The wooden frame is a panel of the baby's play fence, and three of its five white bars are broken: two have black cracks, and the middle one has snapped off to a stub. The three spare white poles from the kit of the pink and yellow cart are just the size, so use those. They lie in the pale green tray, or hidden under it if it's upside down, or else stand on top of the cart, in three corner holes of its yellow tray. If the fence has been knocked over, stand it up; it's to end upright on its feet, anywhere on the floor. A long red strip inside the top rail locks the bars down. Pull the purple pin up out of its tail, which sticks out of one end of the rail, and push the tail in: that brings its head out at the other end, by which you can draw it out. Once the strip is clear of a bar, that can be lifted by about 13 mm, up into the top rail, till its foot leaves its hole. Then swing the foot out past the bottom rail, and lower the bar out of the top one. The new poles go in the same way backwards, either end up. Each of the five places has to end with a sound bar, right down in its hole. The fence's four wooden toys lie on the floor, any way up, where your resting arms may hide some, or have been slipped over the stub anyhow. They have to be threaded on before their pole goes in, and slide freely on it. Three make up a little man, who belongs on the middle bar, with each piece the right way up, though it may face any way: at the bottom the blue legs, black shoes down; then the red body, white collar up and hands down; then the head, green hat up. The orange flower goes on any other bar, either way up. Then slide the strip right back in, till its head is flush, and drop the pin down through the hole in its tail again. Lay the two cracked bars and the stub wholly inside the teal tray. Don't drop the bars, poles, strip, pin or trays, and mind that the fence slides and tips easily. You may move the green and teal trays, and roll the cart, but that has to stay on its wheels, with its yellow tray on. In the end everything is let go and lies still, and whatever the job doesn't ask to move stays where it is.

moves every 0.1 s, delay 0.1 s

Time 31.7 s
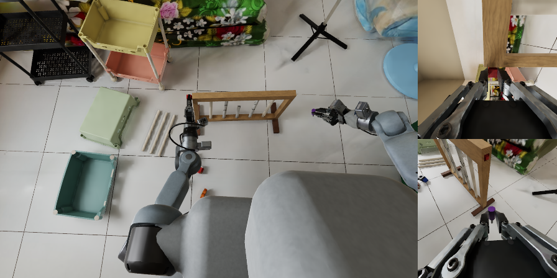C575 R620742350450574544557490582016e660654233 L478727365502497600499600503018e446699212

R521525493494495488500 L500501500500500500494
R519521494495497490500 L500501500500500500504
R518521495495497490500
R521526494493495487500
R517522496494496490500
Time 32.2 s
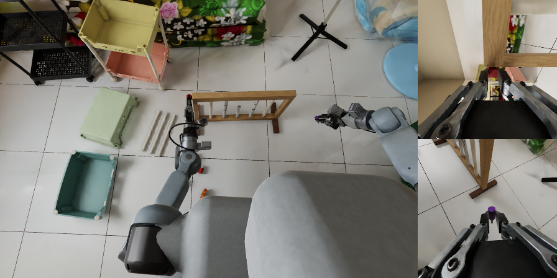C575 R629754346463587532547488587016e659655238 L478727365502497600499600503018e446699212

R517521497495497490500
R521526494493496487500
R514520496494497490500
R514520498494497489500
R520526496493496485500
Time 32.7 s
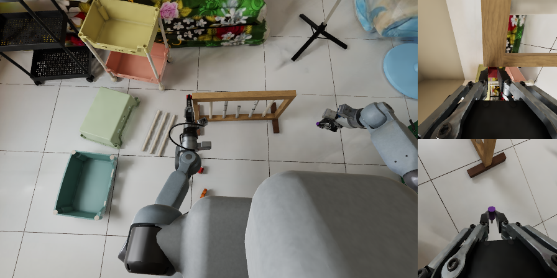C575 R637766343480596519538490592016e656659245 L478727365502497600499600503018e446699212

R510518497495498491500e491510512
R509516497495498491500e490510513 L491500500
R516521497493497485500 L482500500
R511525496491496483500 L470500499
R509523498491497483500 L466500498
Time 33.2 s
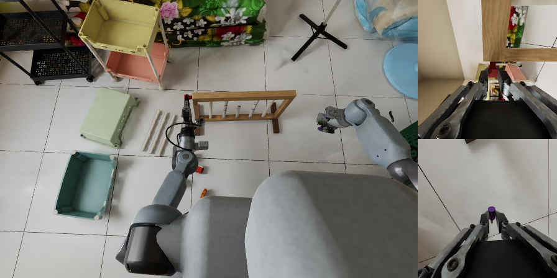C575 R643778340503600506530493595016e650663254 L474727366502497600500600503018e444698211

R508518499492498484500 L462500498
R505515499492498486500 L461500498
R504510499494499489500 L468500499
R504510500495499489500 L468500498
R504511499495499488500 L465501498
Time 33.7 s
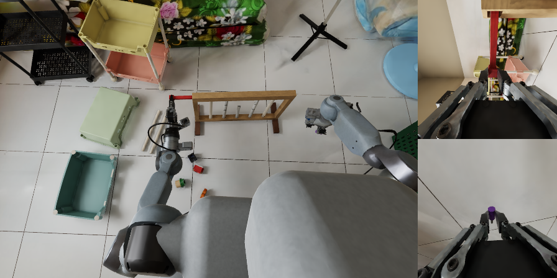C575 R645787339528596494525499597016e640669266 L458727365502497600500600503018e436694209

R500511499495499489500 L465500498
R502514500496500493500e477513511 L466500498
R504517500498500496500e478514507 L464500498
R503517497 L466500499
R504516496 L465501499
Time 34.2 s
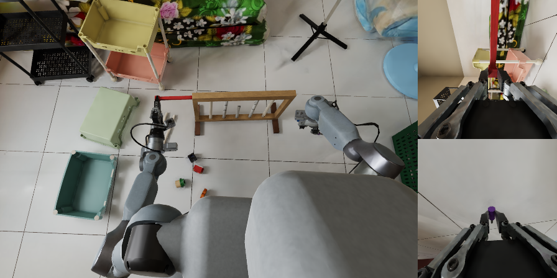C575 R645794340540591489522502597016e629674274 L442727365502497600500600503018e430690208

R504515498 L464501498
R503514497 L465500498
R502508497 L465500498
R503502498 L463500498
R502500499 L465500498
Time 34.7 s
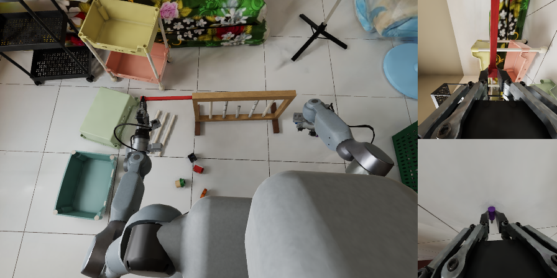C575 R645799339541591489522502597016e624677275 L426728364502497600500600503018e424687209

R502500499500501499515 L465500498
R502500499500501499515e496504498 L465501498
R501500499499500500512 L467500499
R500502498 L472500499
R502501499 L476499499
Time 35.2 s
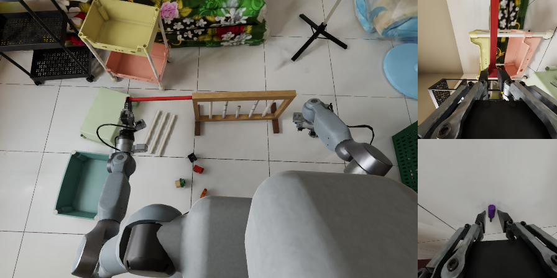C575 R645799339541590489522502597029e624678275 L411728364502497600500600503018e420683210

L476499499
L482499500
L487499500
L488499500
L488499500
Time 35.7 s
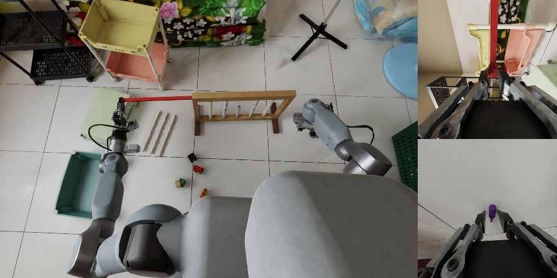C575 R646799339541590488523503597029e623678275 L403728363502497600500600503018e418682211

L487499500
Re499504496 L487499500
Re498505495 L487499500
R497502496 L489499500
R498503496 L491499500
